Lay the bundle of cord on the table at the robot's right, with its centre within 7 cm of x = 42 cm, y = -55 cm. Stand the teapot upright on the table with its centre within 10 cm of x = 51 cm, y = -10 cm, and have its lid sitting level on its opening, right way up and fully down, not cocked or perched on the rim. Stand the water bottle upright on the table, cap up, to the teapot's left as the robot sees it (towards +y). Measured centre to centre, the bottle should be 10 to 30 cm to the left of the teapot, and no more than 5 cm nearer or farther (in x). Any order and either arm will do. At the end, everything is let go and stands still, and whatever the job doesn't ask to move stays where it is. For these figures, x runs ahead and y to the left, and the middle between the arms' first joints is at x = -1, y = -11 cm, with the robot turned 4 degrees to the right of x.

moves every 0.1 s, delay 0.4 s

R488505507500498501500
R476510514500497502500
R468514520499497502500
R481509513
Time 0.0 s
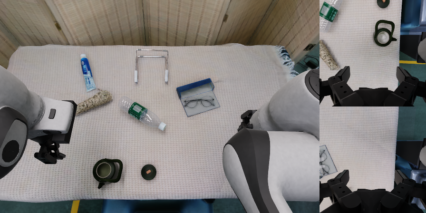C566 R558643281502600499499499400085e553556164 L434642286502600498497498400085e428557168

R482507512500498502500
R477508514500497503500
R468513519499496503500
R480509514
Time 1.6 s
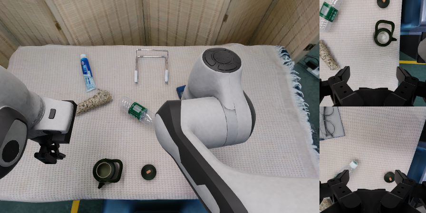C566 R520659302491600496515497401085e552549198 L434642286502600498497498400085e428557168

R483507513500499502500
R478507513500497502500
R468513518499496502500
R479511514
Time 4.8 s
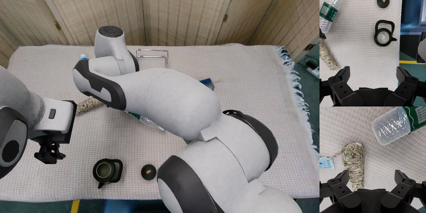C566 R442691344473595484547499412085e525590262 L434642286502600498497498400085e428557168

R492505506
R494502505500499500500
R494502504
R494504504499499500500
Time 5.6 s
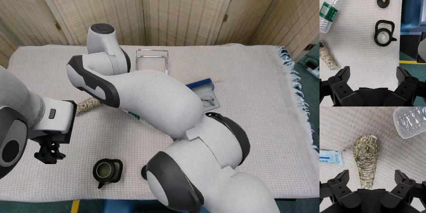C566 R434694349471594483550500413085e519602266 L434642286502600498497498400085e428557168

hold
hold
hold
hold
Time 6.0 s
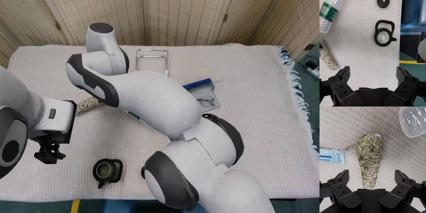C566 R432695351470594483550500414085e518606267 L434642286502600498497498400085e428557168

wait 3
R496512501
R492523501500499499500
R490529500
R491525499
R494516500
R496515499
R496513499
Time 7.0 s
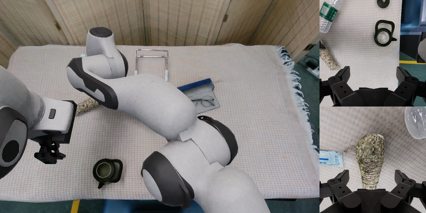C566 R430702350471594482551499414085e517611267 L434642286502600498497498400085e428557168

R496511499
R498504501500500500460
R499501501500500500460
R500499501500499500460
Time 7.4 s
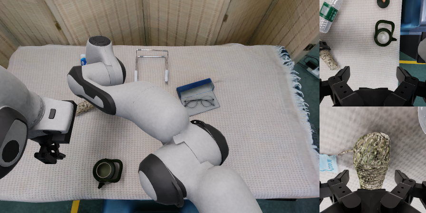C566 R428709349471594482551499414085e514618267 L434642286502600498497498400085e428557168

R500500500501499500460
R500501500500500500460
R500501499500500500460
R500501499500500500460
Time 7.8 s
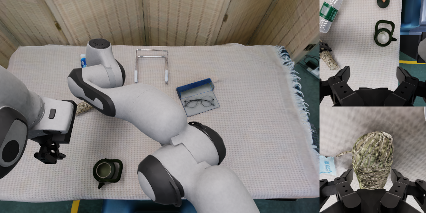C566 R427711349471594482552499414066e513620267 L434642286502600498497498400085e428557168

R500501499500500500460
R500501499500500500460
hold
hold
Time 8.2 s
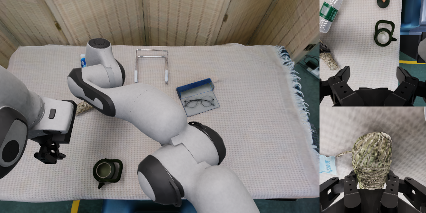C566 R427711350471594482552499414046e513620267 L434642286502600498497498400085e428557168

hold
hold
R500485500
R500470500
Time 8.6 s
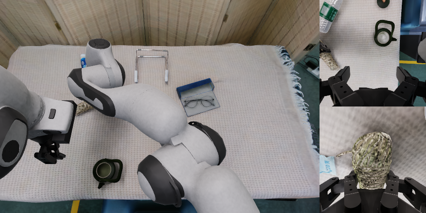C566 R427711349471594482552500414046e514619267 L434642286502600498497498400085e428557168

R500458501
R501459501
R501465500
R501466500
R500477500
R500491501
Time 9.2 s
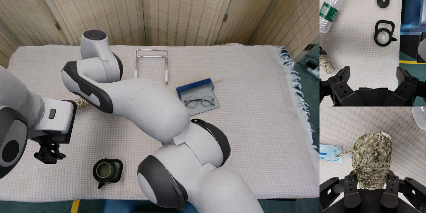C566 R427699349471594482552500415046e514613266 L434642286502600498497498400085e428557168

R500503501
hold
R499495502
R499495501
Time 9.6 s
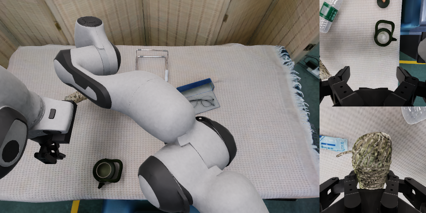C566 R427689349472594482552499415046e515607265 L434642286502600498497498400085e428557168

hold
hold
hold
hold
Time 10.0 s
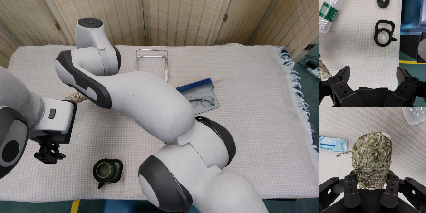C566 R427689349471594482552500415046e515608266 L434642286502600498497498400085e428557168

R515498497
R529497493500502500490
R539494490
R523496492
R519498493500501501490
R524499492501502500490
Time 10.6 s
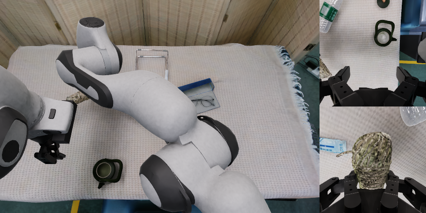C566 R430689349471594482551499414046e517605265 L434642286502600498497498400085e428557168

R537496490501503500490
R525495493
R520498493
R524500493500501501490
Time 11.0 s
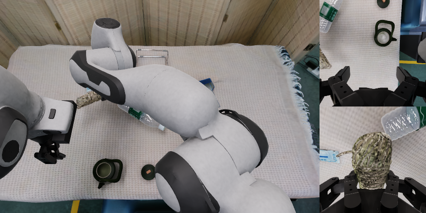C566 R441687346471594482550499413046e525592263 L434642286502600498497498400085e428557168

R537497491500502501490
R526496494
R520498493500502500490
R523500492
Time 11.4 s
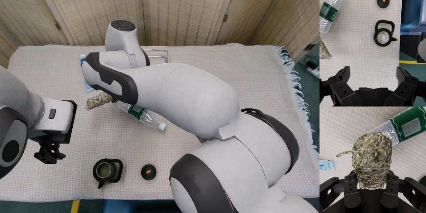C566 R453686344471594483548499412046e531583260 L434642286502600498497498400085e428557168

R537498491500502500490
R526497495
R521498494501502501490
R523500492
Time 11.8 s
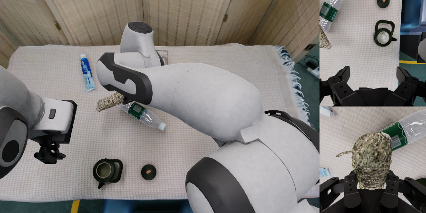C566 R464685341470594484546499411046e536577256 L434642286502600498497498400085e428557168

R537499490500502501490
R526498495
R521499495500502500490
R524500491
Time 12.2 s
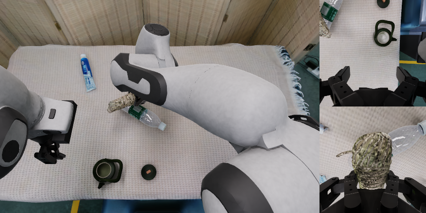C566 R475685339470594485544499410046e541572253 L434642286502600498497498400085e428557168

R537499490501503500490
R526499495
R522500494
R524500493500501501490
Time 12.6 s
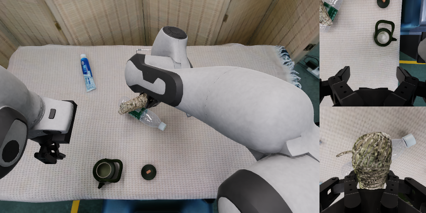C566 R487684336470594485542499409046e545567249 L434642286502600498497498400085e428557168

R537499491500503501490
R526498495
R520499493
R524500492500502500490
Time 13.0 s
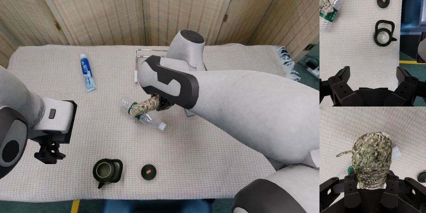C566 R498684333469594486540499408046e548564245 L434642286502600498497498400085e428557168

R538499490
R527499494
R519499494501501500490
R524499493501502500490
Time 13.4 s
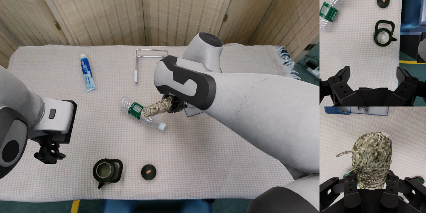C566 R509684331469594486538499407046e551561242 L434642286502600498497498400085e428557168

R538499491501503500490
R526499494
R519500494500501501490
R523499493500502501490
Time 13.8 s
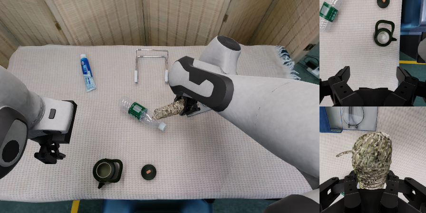C566 R521684328469594487536499407046e554559238 L434642286502600498497498400085e428557168

R538499490
R527498493
R519499494500502500490
R523499494
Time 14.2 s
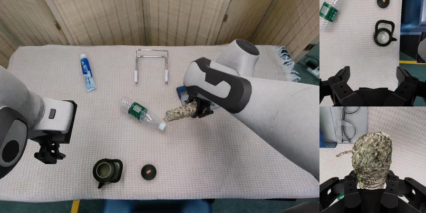C566 R532684326468594488534500406046e556558235 L434642286502600498497498400085e428557168

R538499491500503500490
R527499493
R521500494
R523501493501501500490
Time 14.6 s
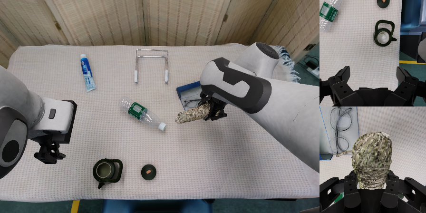C566 R544684323468594489532499405046e558557233 L434642286502600498497498400085e428557168

R537502490501503500490
R526501493
R520502494
R523504494500501500490
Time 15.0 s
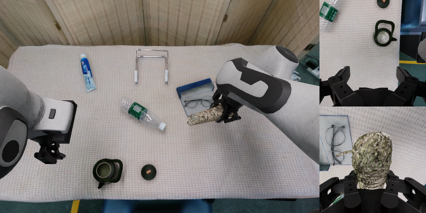C566 R555684321468594489530499405046e561556232 L434642286502600498497498400085e428557168

R538506490500503500490
R526505493
R520505495
R523508496500501500490
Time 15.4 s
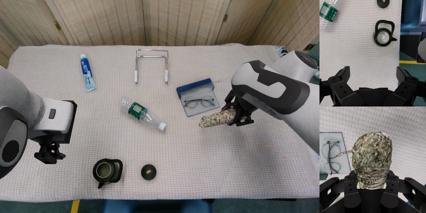C566 R566685318467594491527500404046e563556231 L434642286502600498497498400085e428557168

R536511492500503500490
R526508494
R520507496
R523509496500501500490
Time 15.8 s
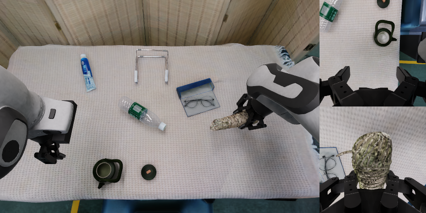C566 R577688315467594491525500403046e566556231 L434642286502600498497498400085e428557168

R535514492500503500490
R525510494
R519508497
R522510497500501500490
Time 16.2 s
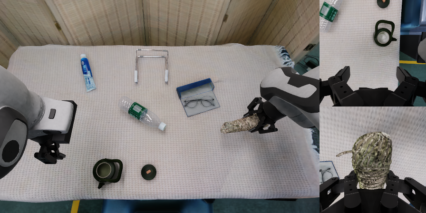C566 R588691313467594492523500403046e570558233 L434642286502600498497498400085e428557168

R527512494
R520516495
R507515499501501500490
R505515501
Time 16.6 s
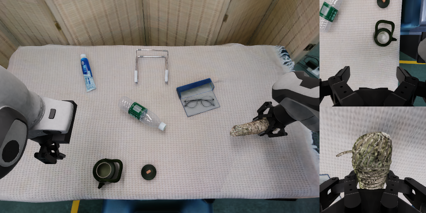C566 R598696311467594492521500402046e574561236 L434642286502600498497498400085e428557168

R505514500
R503511500
R500510501
R500508501
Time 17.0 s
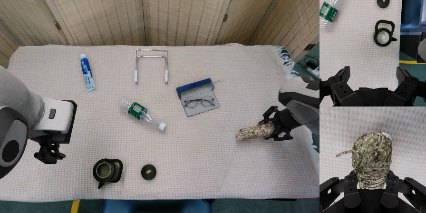C566 R605702309466594493520499402046e578564240 L434642286502600498497498400085e428557168

R501507501
R502506501
R502507501
R501507501
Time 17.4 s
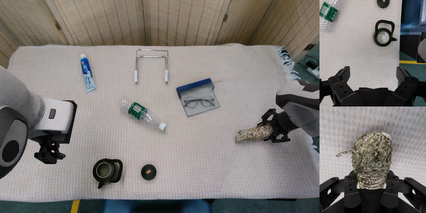C566 R606707309466594493520500402046e579566242 L434642286502600498497498400085e428557168

R501504501500501500539
R501501500500501500539
R502499501501500500539
R501500500500500500530
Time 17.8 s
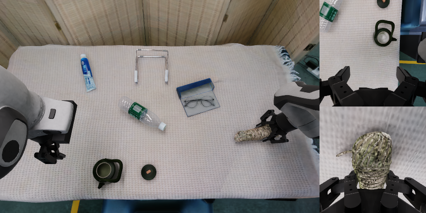C566 R606710309466594493520500402046e580567244 L434642286502600498497498400085e428557168

R501500499500501500521
R501500499500501500512
hold
hold
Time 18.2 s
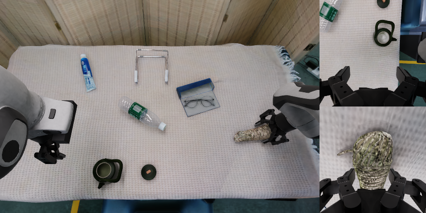C566 R606711309466594493520500402068e580568244 L434642286502600498497498400085e428557168

hold
hold
hold
hold
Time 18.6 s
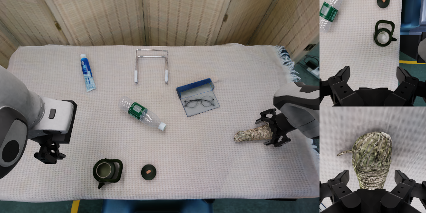C566 R606711309466594493519500402085e580567244 L434642286502600498497498400085e428557169

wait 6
R500490500 L509509508501503502500
R500479500 L519517515502505504500
R500472500 L525524520501506505500
R500483499 L515515513501504503500
R500487498 L512512513501504503500
R500483498 L516514515502505504500
R501474499 L524523519502506505500
R500481499 L516516514501504504500
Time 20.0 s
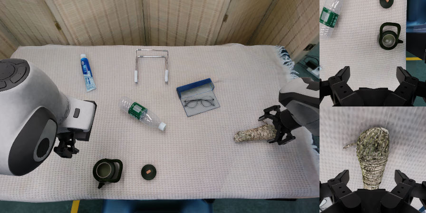C566 R606703310466594494519501402085e578564240 L441649291497600500490500401085e428554177

R500486498 L513512513501504504500
R500484499 L516513516502505504500
R501474499 L524523520502506505500
R501481499 L515517513501504503500
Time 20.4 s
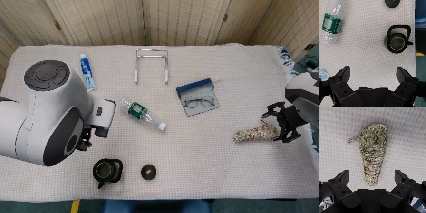C566 R606694310466594494519501402085e576561236 L448656297492600502482501402085e430551186

R501485498 L513512513501504503500
R500483499 L516513516502505504500
R501474500 L525522520502506505500
R501481499 L516517514501504503500
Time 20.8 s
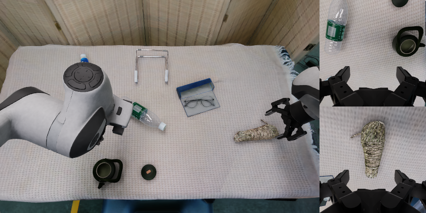C566 R606687310466594494519501402085e574558232 L455663304486599505475502403085e433549198

R501496498 L512512514501503503500
R501504499 L514513516502505505500
R501502500 L525523520502506505500
L517518514501504503500
